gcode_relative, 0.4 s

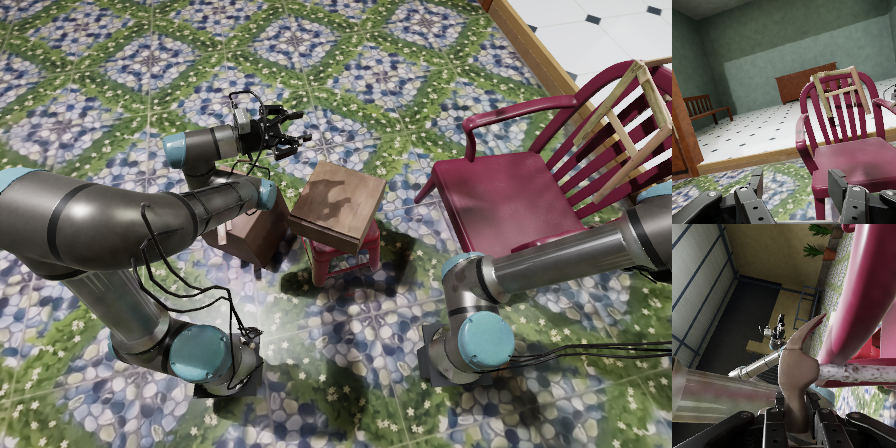R 176 -656 495, 24 97 9, 24 3 -97, 23. L 504 79 615, 34 -93 -14, -92 -31 -24, 62. Camera -114 32 1247, 47 -3 -88, -4 -100 1

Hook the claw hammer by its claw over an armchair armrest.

T1 G91 G1 X-1.8 Y-0.6 Z-5.5 A0.0 B0.0 C0.0 S0.0
